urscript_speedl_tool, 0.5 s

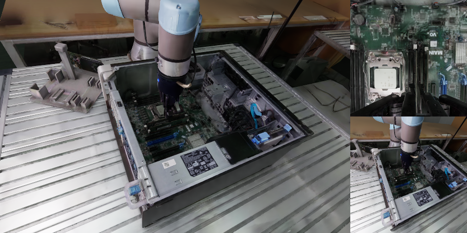R 36 425 375, 4 100 2, 43 0 -90, 8. Camera 499, 10 75 65, 99 -14 0

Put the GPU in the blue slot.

speedl(in_tool([-0.074, -0.166, -0.189, 0.02, 0.00, -1.05]), a=5)
rq_move(231)
